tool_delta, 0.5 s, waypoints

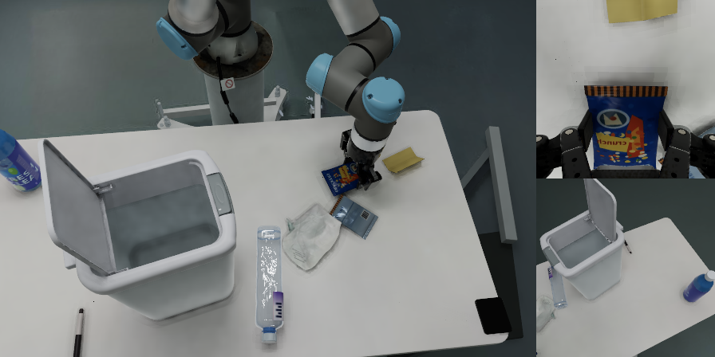R 215 964 516, -1 100 0, 38 0 -93, 65. Camera 979, 1 89 46, 100 -1 0

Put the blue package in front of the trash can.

R486476472500500500460
